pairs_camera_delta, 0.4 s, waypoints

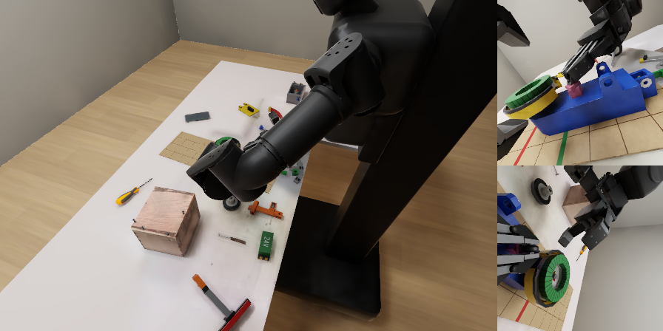R -3 -65 1095, -90 43 -5, -35 -68 64, 15. L -79 -63 1052, 21 -36 91, -52 74 42, 99. Camera 851, 0 -68 -73

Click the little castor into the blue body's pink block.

R: rotation rx=+0.1 ry=+0.3 rz=-0.2 grip=+13 | L: position x=+0 y=+0 z=+0 rotation rx=+0.0 ry=+0.0 rz=+0.0 grip=+1
